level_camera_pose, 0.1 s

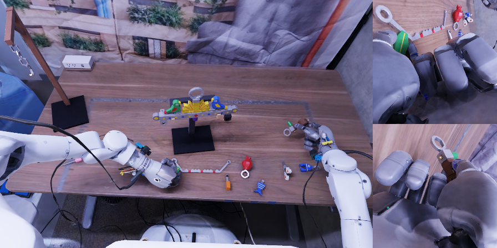R 440 774 545, -59 45 67, -77 -55 -32, 14, tips -45 -153 236, -44 -176 237, -19 -135 143, 4 -133 146, 21 -137 140. L -42 869 396, 57 48 67, 75 2 -66, 22, tips -79 151 215, -80 184 217, -35 141 113, -14 141 110, 7 145 107. Camera 881, 0 81 58, 100 0 0
R610694386441545567423445468014t500500500i500500500m500500500r500500500l500500500 L490717349557548567575502434022t500500500i500500500m500500500r500500500l500500500

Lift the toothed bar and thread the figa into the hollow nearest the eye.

R610696382438536569431432473000 L490718349557549566575502434000i500501500
